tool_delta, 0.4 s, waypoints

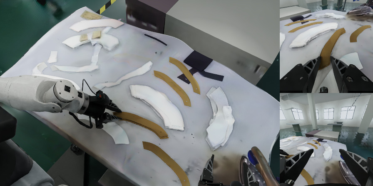R 234 711 221, 23 25 94, 97 2 -24, 82. L -83 923 476, 73 68 6, 7 0 -100, 27. Camera 945, 0 85 53, 100 0 0

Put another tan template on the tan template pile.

L499501501501500500513
